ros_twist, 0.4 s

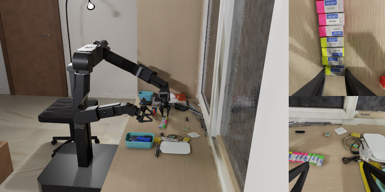R 446 -236 105, 94 -1 -34, 0 -100 3, 99. L 535 -6 16, 6 -18 -98, -98 16 -9, 33. Camera 545 -1772 813, -9 94 -34, 100 9 0

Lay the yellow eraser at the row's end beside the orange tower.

right_twist: {linear: {x: 0.000, y: 0.000, z: 0.000}, angular: {x: 0.00, y: 0.00, z: 0.00}}
right_gripper: {position: 0.099}
left_twist: {linear: {x: -0.037, y: -0.003, z: 0.049}, angular: {x: 0.00, y: -0.01, z: 0.00}}
left_gripper: {position: 0.026}
